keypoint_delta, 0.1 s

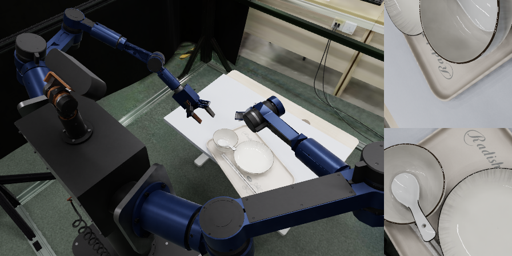R 232 854 742, -2 83 56, 99 11 -12, 74. L 68 938 822, 67 68 -30, -66 73 18, 73. Camera 1104, 0 77 64, 100 0 0

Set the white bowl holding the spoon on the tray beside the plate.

done
